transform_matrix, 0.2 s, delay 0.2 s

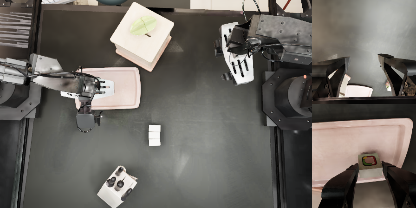R -13 -190 41, -13 -8 -99, 7 -100 7, 37. L -71 196 153, 0 0 -100, 97 26 0, 52. Camera 130 13 766, -14 0 -99, -3 100 1
right matrix: 0.989 0.071 -0.130 -0.013 0.061 -0.995 -0.076 -0.190 -0.134 0.067 -0.989 0.041; gripper: 0.037
left matrix: -0.262 0.965 -0.005 -0.071 0.965 0.262 -0.001 0.196 0.000 -0.005 -1.000 0.153; gripper: 0.052

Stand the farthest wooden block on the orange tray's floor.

right matrix: 0.988 0.080 -0.133 -0.014 0.067 -0.993 -0.100 -0.195 -0.141 0.090 -0.986 0.034; gripper: 0.026
left matrix: -0.262 0.965 -0.004 -0.071 0.965 0.262 -0.001 0.196 0.000 -0.005 -1.000 0.153; gripper: 0.053
